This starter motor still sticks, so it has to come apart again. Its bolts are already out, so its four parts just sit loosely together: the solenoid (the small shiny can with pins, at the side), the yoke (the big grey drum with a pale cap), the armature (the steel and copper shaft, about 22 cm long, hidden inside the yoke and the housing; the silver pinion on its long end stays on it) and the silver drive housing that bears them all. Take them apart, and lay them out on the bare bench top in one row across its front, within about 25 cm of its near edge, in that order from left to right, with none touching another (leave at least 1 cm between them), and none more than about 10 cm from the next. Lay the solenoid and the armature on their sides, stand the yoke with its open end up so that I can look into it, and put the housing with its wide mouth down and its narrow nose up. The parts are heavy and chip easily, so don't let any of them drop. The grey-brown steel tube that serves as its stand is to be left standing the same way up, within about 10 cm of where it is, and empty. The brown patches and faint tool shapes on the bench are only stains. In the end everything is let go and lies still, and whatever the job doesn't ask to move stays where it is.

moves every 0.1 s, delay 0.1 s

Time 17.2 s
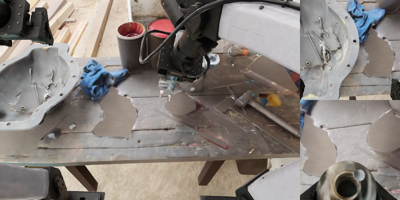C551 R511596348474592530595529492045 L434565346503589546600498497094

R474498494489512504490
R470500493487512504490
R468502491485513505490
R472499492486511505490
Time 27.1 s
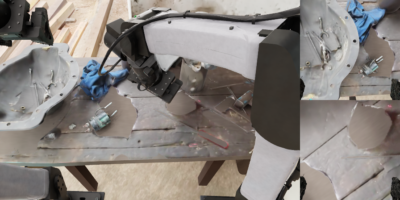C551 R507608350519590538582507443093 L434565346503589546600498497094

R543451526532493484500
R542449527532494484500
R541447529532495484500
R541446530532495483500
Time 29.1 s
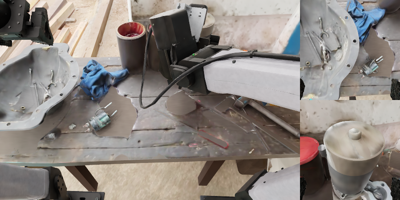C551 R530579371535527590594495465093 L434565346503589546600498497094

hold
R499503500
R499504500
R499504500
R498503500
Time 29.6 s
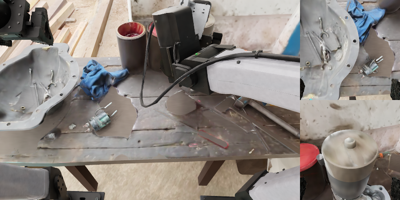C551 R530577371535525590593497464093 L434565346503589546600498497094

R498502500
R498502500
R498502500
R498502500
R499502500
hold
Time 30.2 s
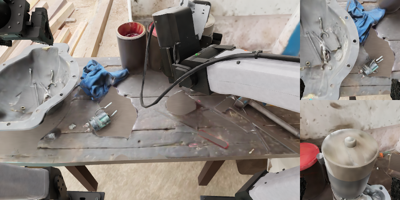C551 R530577371535525590594497465093 L434565346503589546600498497094

hold
hold
hold
hold
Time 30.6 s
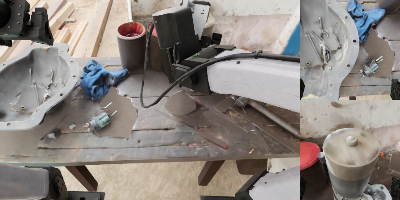C551 R530578371534526590594497465093 L434565346503589546600498497094

hold
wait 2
R501500505501503500500
R502501510501506501500
R506502521501512502500
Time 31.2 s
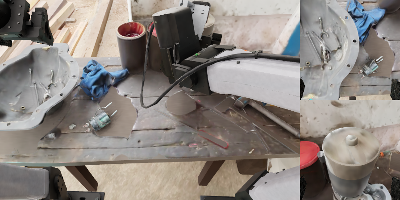C551 R530578371535526590594496465093 L434565346503589546600498497094

R510502531502517504500
R515503535502521504500
R520505532503522505500
R518504524503517503500
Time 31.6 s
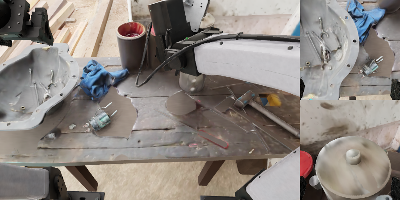C551 R533579381545527585588499453093 L434565346503589546600498497094

R516505517502511502500
R510504509501507501500
R504502507502505501500
R499502506501504500500
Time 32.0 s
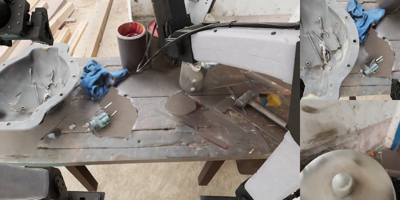C551 R538579385553528580583502445093 L434565346503589546600498497094

R499503505501503500500
R499503505501503500500
R499503505501503500500
R499502504
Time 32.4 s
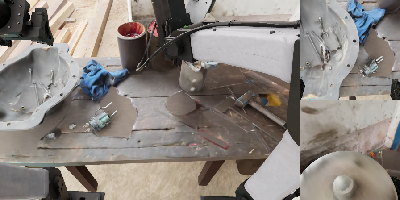C551 R538579386553528580583502444093 L434565346503589546600498497094

R500501502
R500499500501501499460
R500499500500501499460
R499499500500500500460
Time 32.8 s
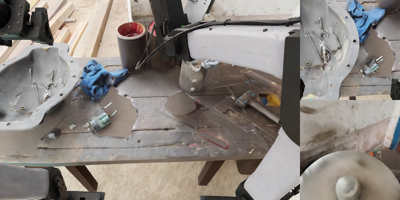C551 R538580386555527579582502442076 L434565346503589546600498497094

R499499500500500500460
R499499500500500500460
R500490500504501501490
R501480500507501503490
R502466499512503505490
R503451497516504507490
R503446496516504507490 L505503502499500497500
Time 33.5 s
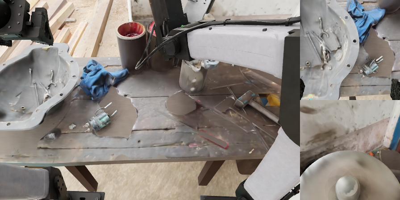C551 R538580386555527579581502442076 L434565346503589546600498497094

R503441496515503507490 L510507504497499493500
R504427494516503507490 L520513507494498486500
R504428494518503508490 L520513506494499487500
R504418492519503509490 L527516507493499482500
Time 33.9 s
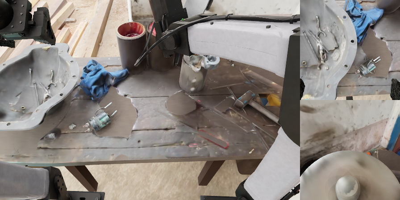C551 R538578386556529578581498442076 L435566348506589545600493499094

R505425491519504509490 L521511503495499486500
R505430491519504509490 L517508502496499489500
R506422488520504509490 L521509503494498487500
R506427488520504509490 L518508503495499489500
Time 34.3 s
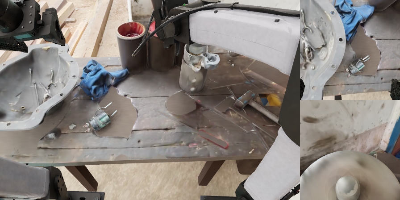C551 R538572386556530577581497442076 L439569349515590541599484501094

R506429488520503509490 L515508502496500491500
R506420486521504509490 L519510502494499487500
R506424486521504509490 L517508501495499489500
R506425487522504510490 L515506501496499491500
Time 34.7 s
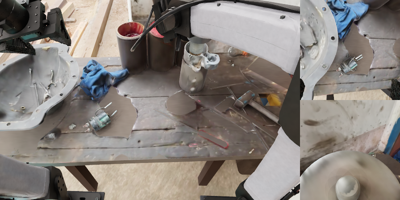C551 R537569386556531577582495442076 L442571350521590538597476503094

R507428487522504510490 L514506501496499492500
R509420483521504509490 L520508502494498487500
R509421483521504509490 L518508502494499488500
R509424485522504510490 L515507501495499490500
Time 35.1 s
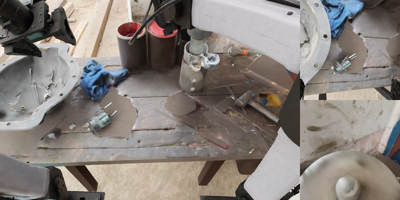C551 R537564386556531577582496443076 L445572350526590536595470506094

R509418482522504510490 L519508502493498487500
R510425482520504509490 L517506501494499489500
R509427483521505509490 L515506501495500491500
R509432484521505509490 L513505500496500492500
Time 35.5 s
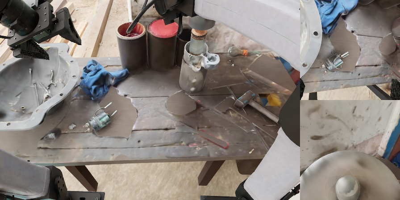C551 R537557385555530578582497443076 L448574351531589533593464509094

R509426479521504512490 L521507499493498487500
R510428480521504511490 L520506500493498488500
R510432482522504511490 L516505500494499490500
R509428479522503513490 L520506501492497486500
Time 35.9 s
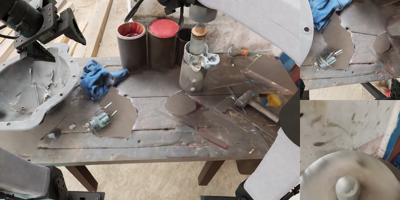C551 R536551384554530578582500443076 L451575351536588530590459512094

R507428473524501518490 L526507500489496482500
R507428475524501518490 L524507500490496484500
R506428472527500523490 L527507500488496482500
R509433473525500520490 L521504499492497486500
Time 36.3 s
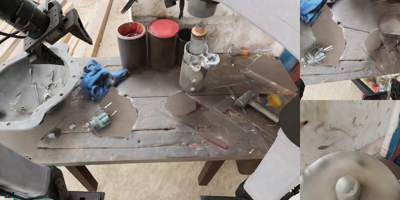C551 R535548383552531579582505444076 L455577351545586525585450519094

R511434474524501518490 L516502499494498489500
R513432476524502516490 L512501499496499492500
R514433477524503515490 L510501499497500494500
R514433478524503514490 L509501499497501495500
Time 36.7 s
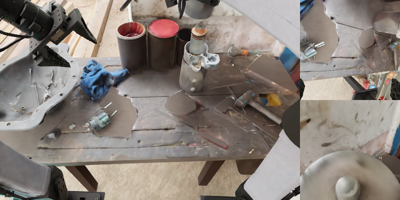C551 R534548381550534580583509445076 L458577351549584523581446524094

R514432479524503514490 L508501499497501495500
R510438473526501520490 L515503499493499490500
R505449470527499525490 L521504499489496485500
R499472471526497528490 L525504498486494482500
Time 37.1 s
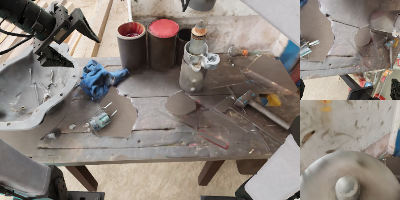C551 R535540377547530583582522446076 L460578351554581521577442526094

R491498477523495528490 L527502499485493480500
R483522485519493527490 L527498500484492480500
R476533492517491527490 L527496500484492479500
R477521499515492523490 L519496500488495485500
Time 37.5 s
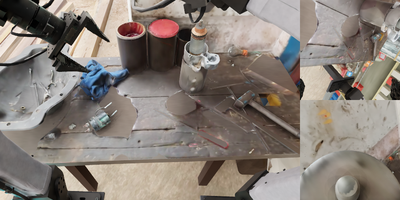C551 R535540367539524589576546454076 L468579351567573513564434540094

R477515498517492525490 L518496500488495486500
R479509495520493528490 L518495500488495486500
R482507492520493527490 L517495500489496487500
R481511491519493527490 L517495500487496486500
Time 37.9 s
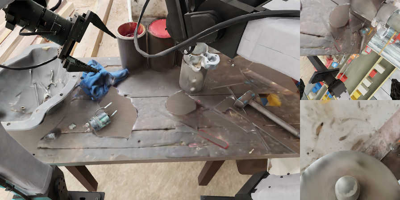C551 R530552364531525592571558461076 L473579351576564509552432551094

R478513493520492528490 L518494501486496485500
R478513494519492527490 L517495500487497486500
R476515493519492527490 L518494500486497486500
R474513492520492529490 L519492501486497486500
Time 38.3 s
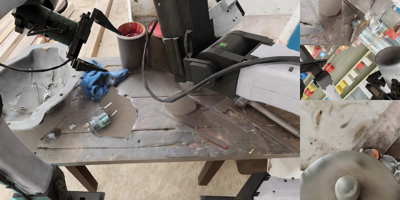C551 R525563360523521595564570469076 L478578352583555504542433561094

R476508492520492529490 L518492502487498486500
R479503491519493529490 L516493502487498487500
R483496493519495528490 L514493502487498488500
R485492494518495527490 L512493502488499490500
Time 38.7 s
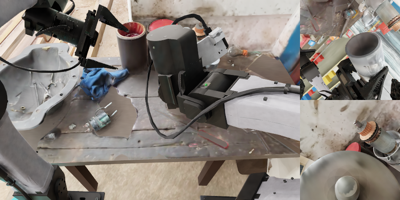C551 R519574357514517598556580478076 L483577353589546501532436569094

R487491494516496525490 L511494501490499491500
R489493496514496522490 L509494501492499492500
R491493497512497519490 L507493500494499494500
R491495498511497517490 L506494500495500494500
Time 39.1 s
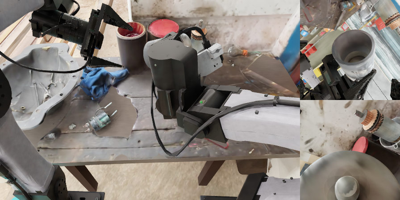C551 R516575354510510599546588486076 L486576353592539498527440575094

R490497498510496515490 L506496500494500495500
R489500498509495514490 L506496501494500495500
R487504498508495513490 L506496501494500495500
R487505498508494513490 L506495501495500495500
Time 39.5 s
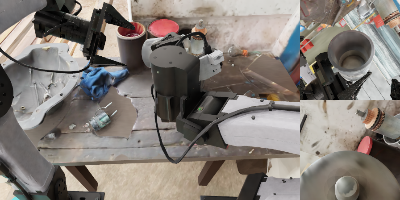C551 R515574353510506599539591490076 L488575354593536497525442578094

R488503499507494512490 L504495501496500496500
R490501500506495511490 L503495500497500497500
R492498501506495510490 L502496500498500497500
R492498501506495509490 L502496500
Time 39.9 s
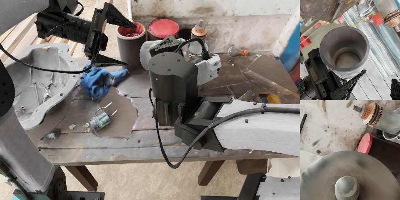C551 R514576353510505599537593492076 L489575354594534496523444579094

R491498501505495508490 L501496500
R491499501505495508490 L501497499
R492499501505495507490 L501498499
R492496500505495507490
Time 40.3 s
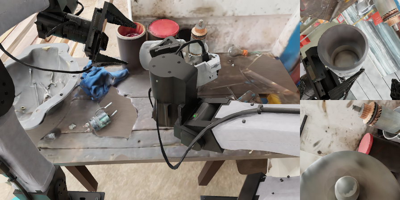C551 R514577353510504599535593493076 L489574354595532496522443579094

R493491500505496507490
R495487500505497507490
R497488500504498506490
R499491500503499504490
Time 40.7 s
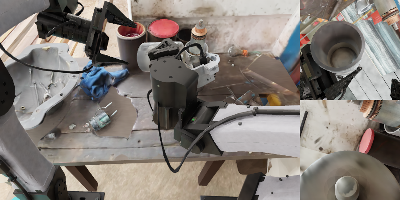C551 R512577353506502600532595496076 L489574354595531496522443579094

R500494500
R500496500
R501498500
hold
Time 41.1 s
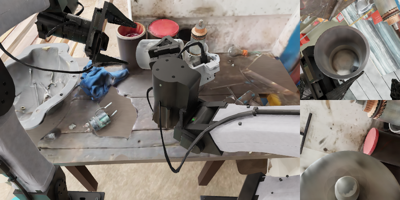C551 R512576353505500600530596498076 L489574354595531496522444580094

hold
hold
L505503499
L510506498
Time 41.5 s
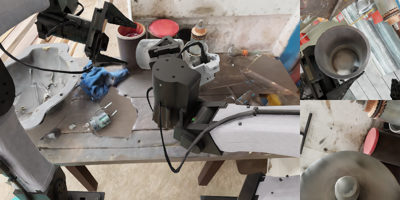C551 R512576353505500600529596498076 L489574354595531496522445580094

L521512496501500499500
L526514495
L521505498505499499500
L519496503508498499500
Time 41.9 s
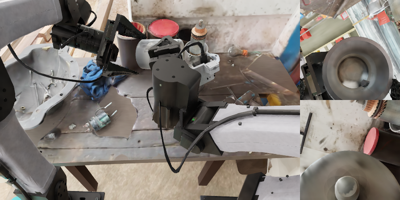C551 R512576353505500600530596498076 L496580351595531491524450583094

L517497504508498499500
L517500503507498500500
L514499505508497500500
L511497505508497501500
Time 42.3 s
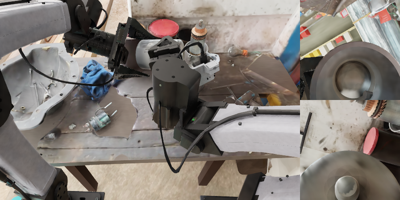C551 R512576353505500600530595498076 L502582350595529490524451584094

L508497505509496501500
L507497506509496501500
L506498505509496501500
L506497506509496502500
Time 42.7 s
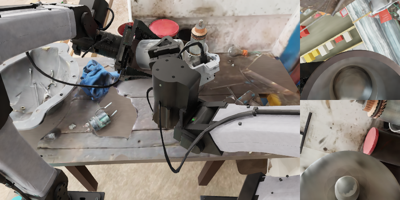C551 R512576353505500600530595498076 L506583350595528490524451584094

L506497505509497502500
L504495505509497502500
L501496505509497501500
L499496505509496501500
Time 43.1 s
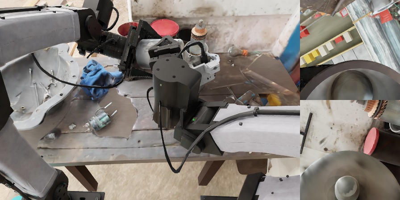C551 R512575353505500600529596498076 L508583350595529490524451584094

L498496505509496501500
L498496504509496502500
L498494504509497502500
L498494504508497501500
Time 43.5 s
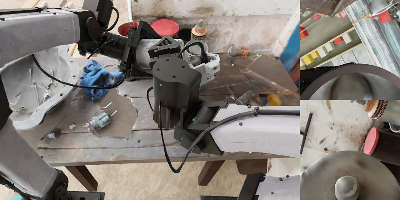C551 R512575353505500600529596498076 L508583350595529491523450583094

L499497503505498501500
L499501502503499500460
L500502502501500500460
L500501500500500500460
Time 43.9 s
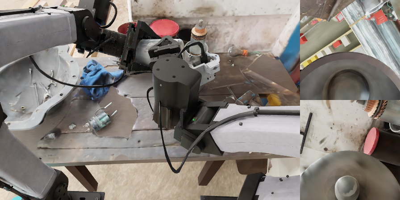C551 R512575353505500600530595498076 L508582351595530495522445580074

L500502499499501500460
L500502499499501500460
L500502499499501500460
L500502499
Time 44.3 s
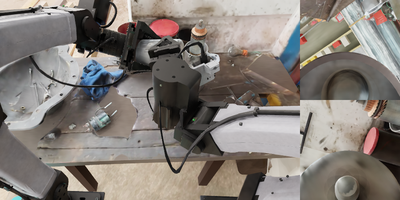C551 R512575353505500600530595498076 L508582352595530496521444580073

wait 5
R500500500500500500519
R500500500500500500519
R500500500500500500517
R500504501 L500497500
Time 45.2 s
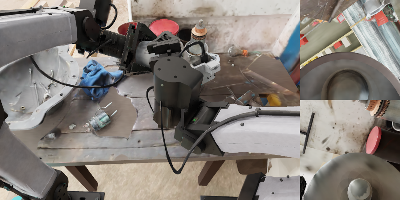C551 R511574352504499600528596500094 L508583351595531495522445580073

R500504501 L500497500
R500504501 L500497500
R500504501 L500497500
R500503501 L500497500
R499503491 L501497500
R499503482 L500497500
R502504470498502497500 L500497500
R503505460498501495500 L500497503
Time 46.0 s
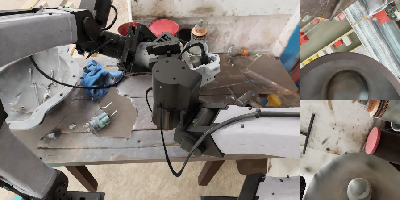C551 R512574350506499600528596499094 L508583350595530492523447582073

R508508467497500489500 L499494518508499502490
R512513478495500483500 L497491531515500505490
R518517495493500475500 L493487546524503507490
R521525505490500467500 L489483550530507507490
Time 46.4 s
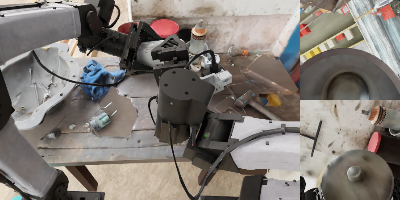C551 R515569342508497600526596501094 L509581351595530488526450582073

R523534512487501459500 L486484538532511506490
R522546517483501452500 L487477520531516502490
R517554518480499449500 L492474500530520499490
R516557518478498448500 L495475491529521497490
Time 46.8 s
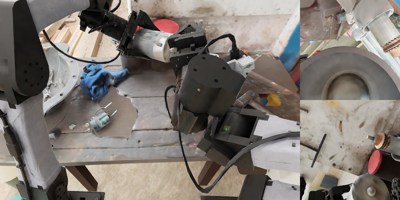C551 R525564345515494599539592500094 L504586368588547491541437566073

R516559518477497448500 L497480486528521496490
R517561518476497449500 L497486485527520497490
R517562518475497450500 L498490484527519497490
R516562518474497451500 L499493484528519497490
